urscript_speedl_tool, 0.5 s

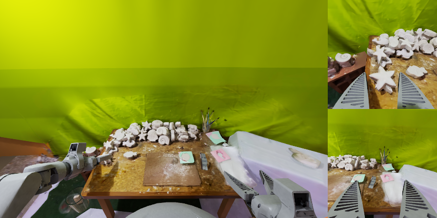R 288 452 296, 0 38 93, 100 -3 1, 119. L -352 608 509, 15 63 76, 98 -17 -6, 85. Base. Camera 661, 0 50 86, 100 1 0

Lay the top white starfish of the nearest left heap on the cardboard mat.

speedl(in_tool([0.000, 0.000, 0.000, 0.00, 0.00, 0.00]), a=5) # right
rq_move(2) # right
speedl(in_tool([0.005, 0.000, 0.015, 0.00, 0.01, 0.00]), a=5) # left
rq_move(84) # left
set_base([0.000, 0.000, 0.000])
